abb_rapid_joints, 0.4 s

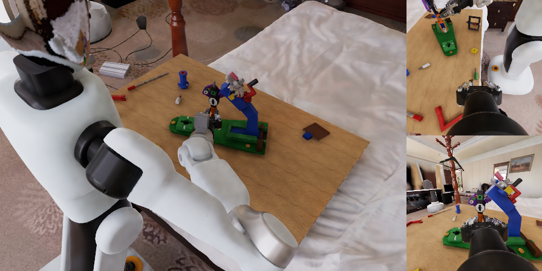R joints -24 38 -44 123 56 -4 36, 499 -3 231, 82 52 -23, 53 -85 0, 20. L joints -49 21 90 -122 -22 15 71, 255 303 168, 8 -50 -86, -99 -15 0, 31. Camera -198 -616 1003, 52 49 -70, 69 -72 0
T_ROB_R: MoveAbsJ [-24.1,38.1,-43.8,122.9,55.8,-3.9,36.2], vmax, fine, tool0;
T_ROB_R: g_MoveTo 19.9;
T_ROB_L: MoveAbsJ [-49.5,20.9,90.2,-121.7,-21.7,15.0,71.3], vmax, fine, tool0;
T_ROB_L: g_MoveTo 30.8;

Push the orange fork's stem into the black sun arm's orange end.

T_ROB_R: MoveAbsJ [-23.4,39.2,-43.7,121.9,56.2,-4.4,36.2], vmax, fine, tool0;
T_ROB_R: g_MoveTo 0.0;
T_ROB_L: g_MoveTo 30.3;
